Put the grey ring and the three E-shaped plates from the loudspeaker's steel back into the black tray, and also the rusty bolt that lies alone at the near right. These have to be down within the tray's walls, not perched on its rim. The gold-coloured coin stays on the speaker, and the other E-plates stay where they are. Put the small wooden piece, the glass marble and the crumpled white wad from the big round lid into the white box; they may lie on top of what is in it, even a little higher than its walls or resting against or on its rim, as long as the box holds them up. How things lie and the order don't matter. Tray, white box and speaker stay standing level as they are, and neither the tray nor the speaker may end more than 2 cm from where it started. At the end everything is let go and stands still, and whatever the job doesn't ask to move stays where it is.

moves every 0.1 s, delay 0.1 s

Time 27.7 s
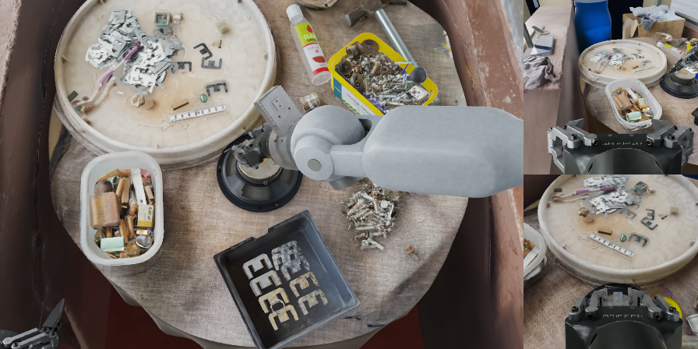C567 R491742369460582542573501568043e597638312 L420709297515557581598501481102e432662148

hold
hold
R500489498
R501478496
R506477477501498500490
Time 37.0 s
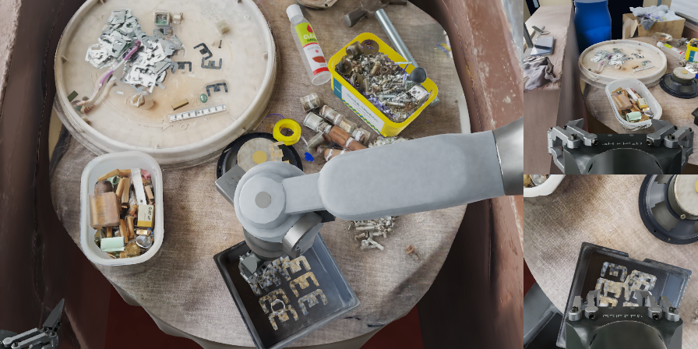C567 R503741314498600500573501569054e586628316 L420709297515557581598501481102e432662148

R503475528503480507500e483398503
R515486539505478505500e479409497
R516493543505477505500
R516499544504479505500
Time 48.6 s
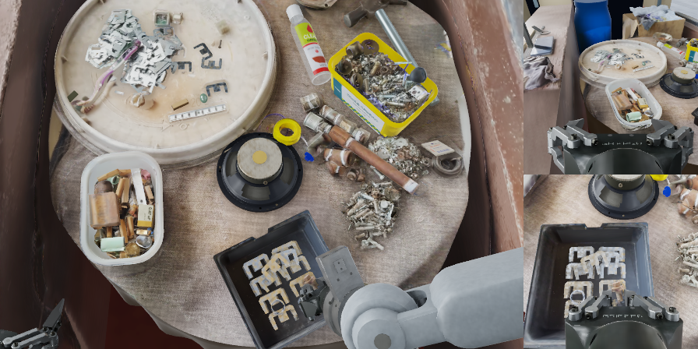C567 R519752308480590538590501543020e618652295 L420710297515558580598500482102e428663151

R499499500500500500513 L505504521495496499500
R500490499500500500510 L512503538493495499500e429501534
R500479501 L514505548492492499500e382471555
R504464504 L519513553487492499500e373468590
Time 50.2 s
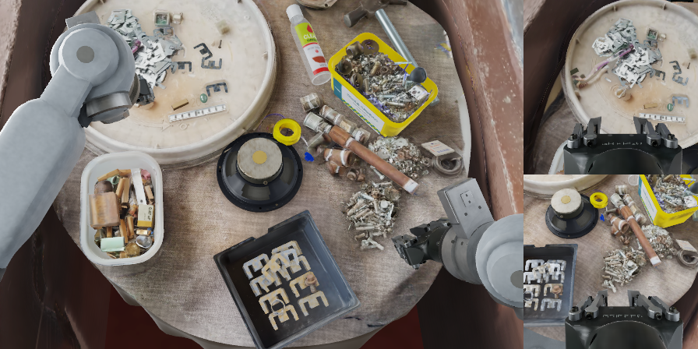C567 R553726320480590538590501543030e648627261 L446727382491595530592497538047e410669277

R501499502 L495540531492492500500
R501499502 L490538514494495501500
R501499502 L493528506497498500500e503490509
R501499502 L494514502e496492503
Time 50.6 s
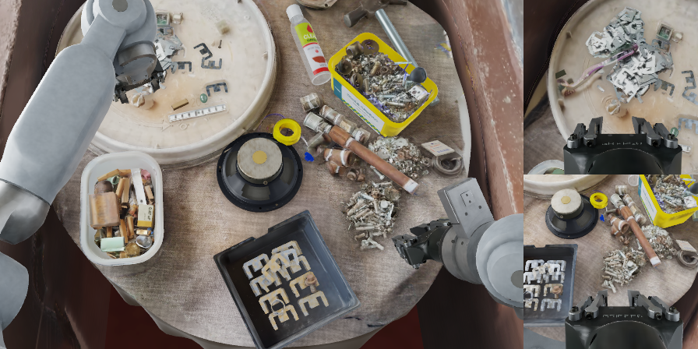C567 R553725321480590538590501543030e648627261 L445740388490597524590499543046e419665287

Re499496504 L494503500
Re499496504 L498499501
L498499501
L499499501
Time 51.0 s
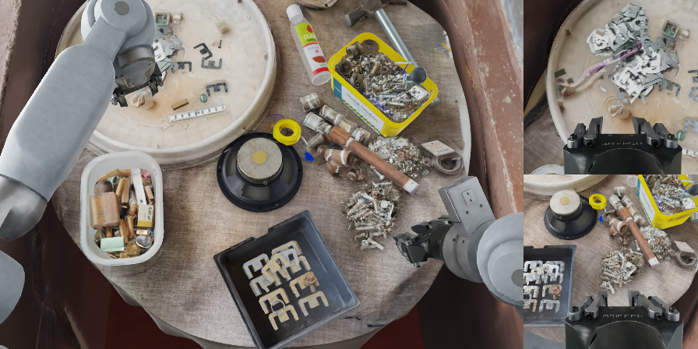C567 R553725321480590539590501543030e647626261 L444741388489597523590500543046e418663288

hold
hold
hold
hold
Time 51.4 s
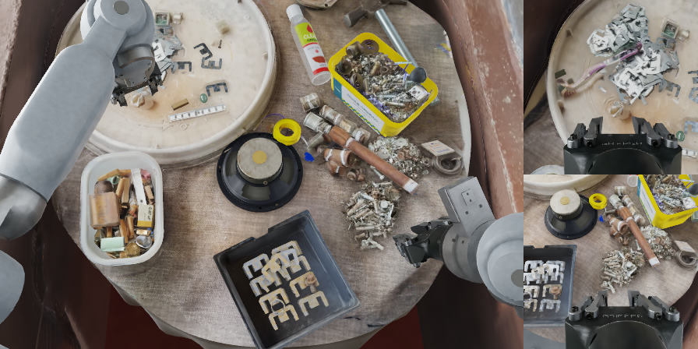C567 R553725321480590539590501543030e647626261 L444741388489597523590500544046e418663288

hold
L498504502501505500500
L497507504501511500500
L494510504499514501500e479446515
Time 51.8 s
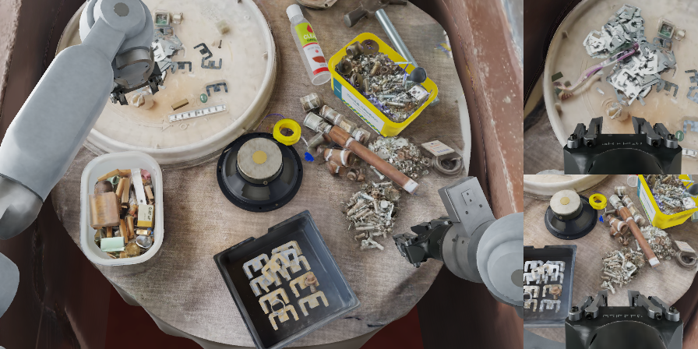C567 R553725321480590539590501543030e647626261 L445742389492597525593498536046e416657289

L490510506499515502500e489437520
L487511504500508503500
L487511501500501503500
L499510500
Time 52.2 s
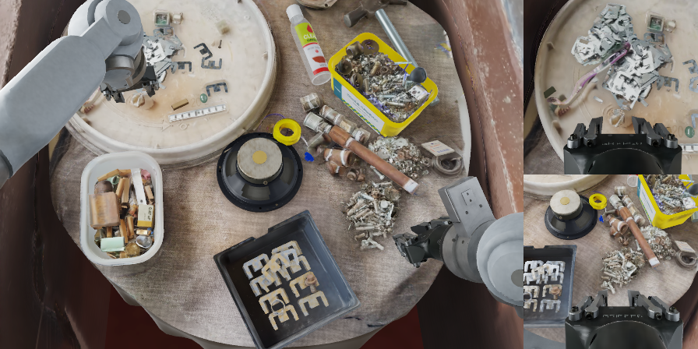C567 R553725321480590539590501543030e647626261 L441746392493596526597500524046e412642294

L502508500e505493505
L501505499499501500465e504489506
L499501501500501501465
L501500501500500500476
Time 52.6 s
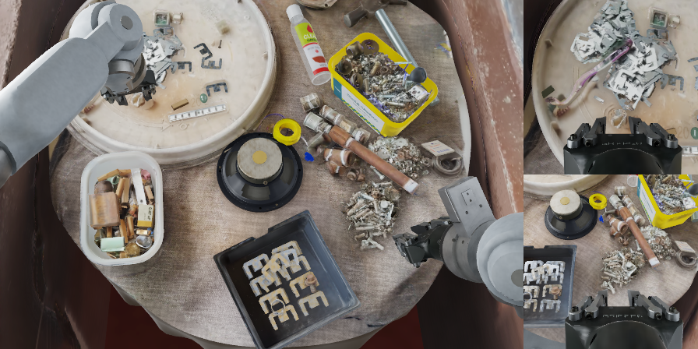C567 R553725321480590539590501543030e647626261 L441748392494596526597500524019e414640295

L502501499500500500493
L503501499500500500493
L502501499500500500493
hold
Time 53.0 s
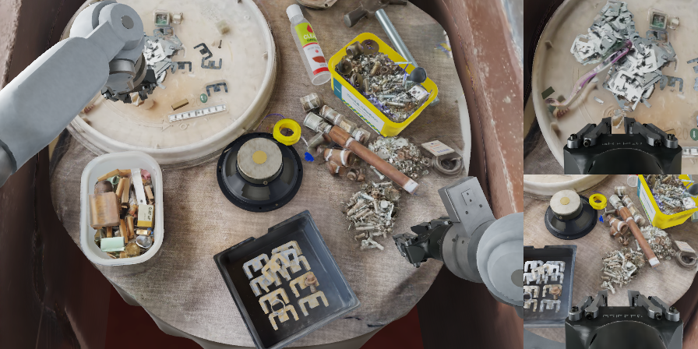C567 R553725321480590539590501543030e647626261 L442748392493596526597500524019e413640295

L501501499
L501501499
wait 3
L500489499
L500478499
L502465488
L505460473502501500490
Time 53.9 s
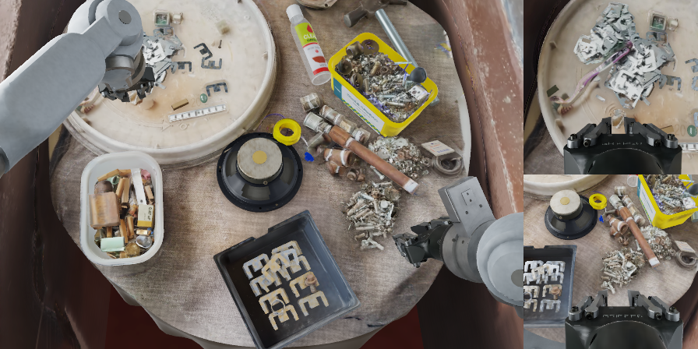C567 R553725321480590539590501543030e647626261 L441739387492596526597501526019e406636291

L508473454503502500490e458479470
L514487441504502499490e459487465
L514497432502503500490
L515497433502503500490
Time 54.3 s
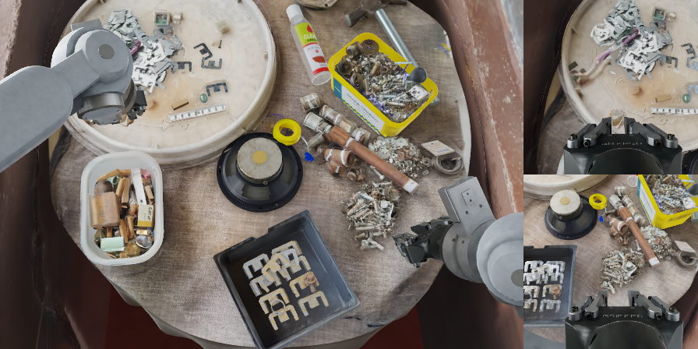C567 R553725321480590539590501543030e647626261 L442733364492595531597500526019e391632278

L515497434503503500490
L512499432503503501490e475509460
L512514444e484516470
L512527457
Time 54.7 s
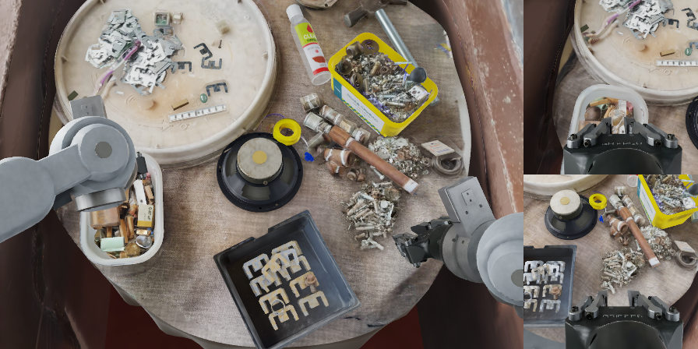C567 R553725321480590539590501543030e647626261 L444736342491594534597501524019e383633268

L506526479
L502524492
L501512502
L499504500
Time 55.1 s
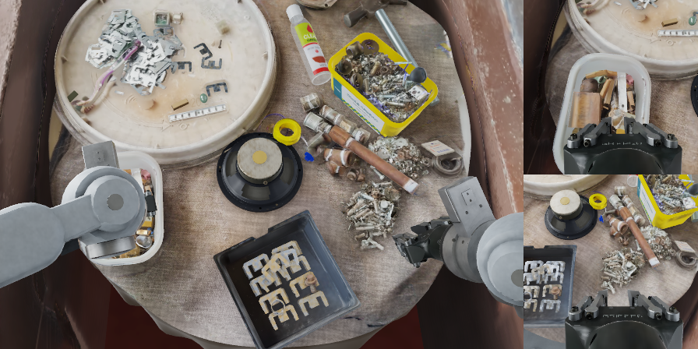C567 R553725321480590539590501543030e647626261 L445745336492594533597500523019e382637265

L500499503
L500499503
L500499502
L500499502
L500499502
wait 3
L500499501500500500522
L500498501500500500522
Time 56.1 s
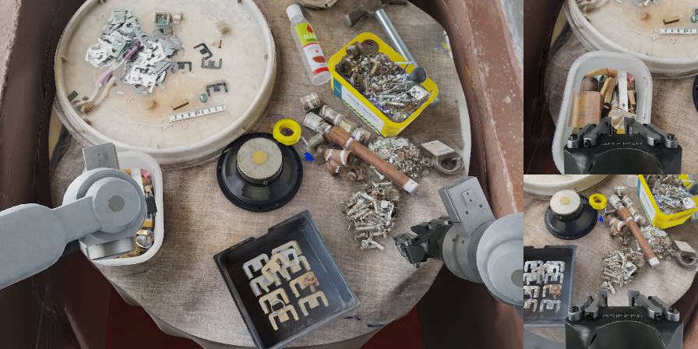C567 R553725321480590539590501543030e647626261 L445744337492594534597500523030e382637265

L500487501500500500516
L501477501
L510471518
L518472532501502500500
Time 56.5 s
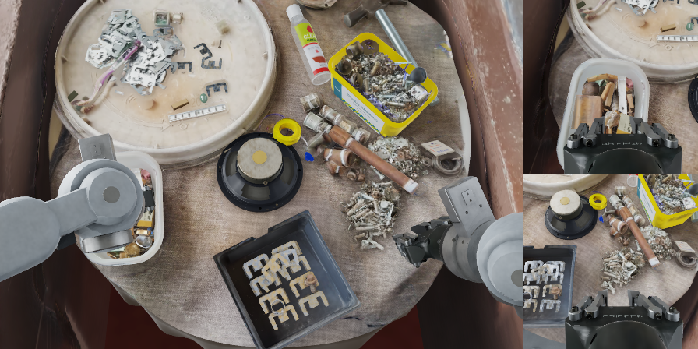C567 R553725321480590539590501543030e647626261 L447737339492594533597500523039e383636267

L524483548503505500500e520507529
L524496553503506501500e526514532
L526505553502506501494
L526505555502506500494
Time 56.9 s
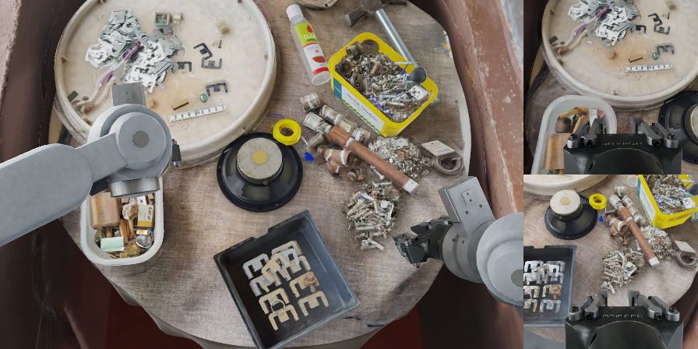C567 R553725321480590539590501543030e647626261 L461733362496592538599499512036e395638281

L524505556503505500492
L522504557503505501495
L518512550502505501500
L512519546502504501500
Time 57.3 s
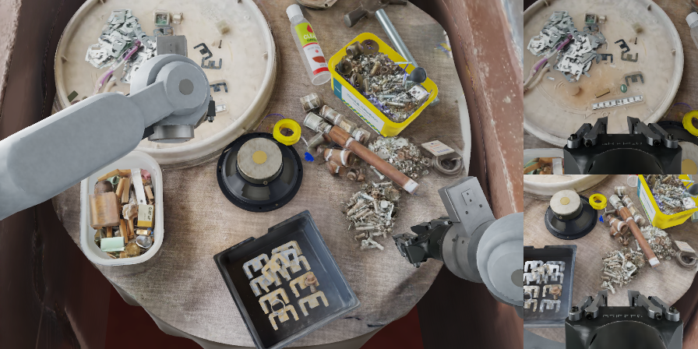C567 R553725321480590539590501543030e647626261 L473736384500591543600499503030e408641291

L501525529
L496526515
L494516505
L498507499
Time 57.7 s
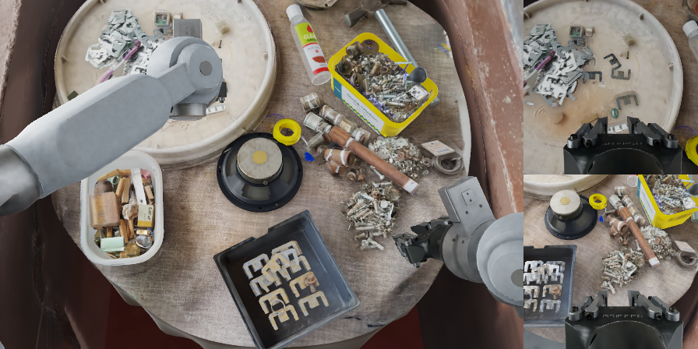C567 R553725321480590539590501543030e647626261 L473743390499590543600500502030e415643295

L500502499
L500502499
L500502498
L501502498
L501502498
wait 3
